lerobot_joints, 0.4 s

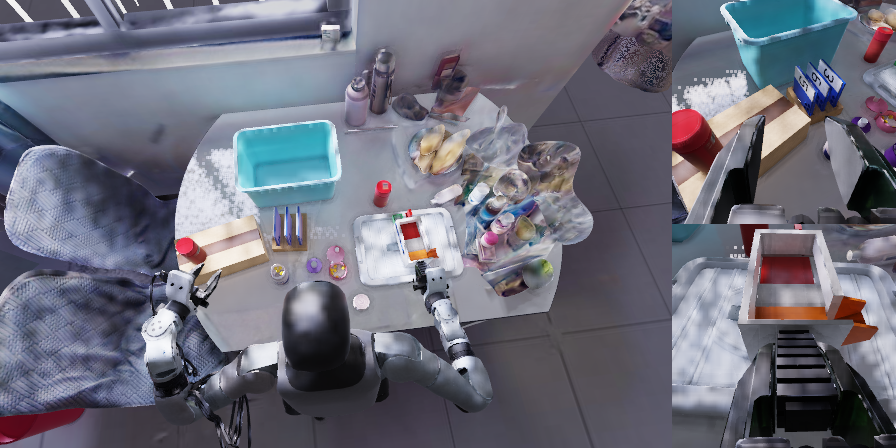R joints 28 -55 -3 -17 52 -7 6, 229 -281 64, 90 12 -41, 12 -99 -1, 22. L joints 23 63 83 -31 -73 65 -42, 215 263 251, 82 -42 -38, -46 -89 0, 40. Camera -21 -20 1068, 37 -2 -93, -8 -100 -1
{"right_j1.pos": 27.7, "right_j2.pos": -54.5, "right_j3.pos": -3.2, "right_j4.pos": -16.5, "right_j5.pos": 51.7, "right_j6.pos": -6.7, "right_j7.pos": 6.1, "right_grip.pos": 27, "left_j1.pos": 22.9, "left_j2.pos": 63.3, "left_j3.pos": 82.7, "left_j4.pos": -31.4, "left_j5.pos": -73.0, "left_j6.pos": 65.0, "left_j7.pos": -42.0, "left_grip.pos": 48}

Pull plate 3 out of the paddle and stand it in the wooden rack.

{"right_j1.pos": 28.3, "right_j2.pos": -54.6, "right_j3.pos": -3.0, "right_j4.pos": -16.1, "right_j5.pos": 51.6, "right_j6.pos": -6.6, "right_j7.pos": 6.4, "right_grip.pos": 61, "left_j1.pos": 22.8, "left_j2.pos": 62.1, "left_j3.pos": 81.4, "left_j4.pos": -32.2, "left_j5.pos": -72.0, "left_j6.pos": 63.8, "left_j7.pos": -42.5, "left_grip.pos": 49}
